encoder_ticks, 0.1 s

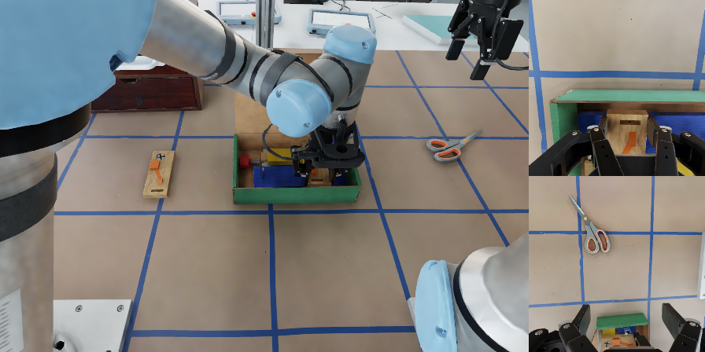R joints 76 -93 102 -92 -92 76, 455 -358 261, -14 0 -99, -99 -2 14, 88. L joints -130 -116 -103 -50 91 138, 372 -109 39, 0 0 -100, -2 100 0, 52. Camera -78 32 577, 65 -3 -76, -2 -100 2
2916,987,3205,997,1002,2908,88,570,724,875,1479,3079,3620,52

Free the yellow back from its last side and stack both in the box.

2916,987,3205,997,1002,2908,88,571,723,871,1483,3079,3620,67
